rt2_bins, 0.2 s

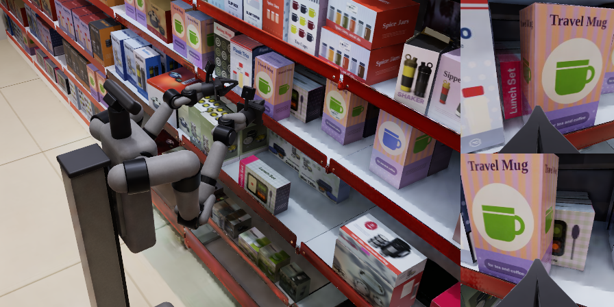R 600 67 125, 93 36 7, 36 -93 1, 0. L 596 238 132, 95 -31 9, -31 -95 1, 0. Base. Camera -444 -1294 1072, 46 69 -56, 83 -55 0

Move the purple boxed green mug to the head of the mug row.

0 151 130 130 128 126 129 255 152 131 129 127 128 129 255 128 128 128
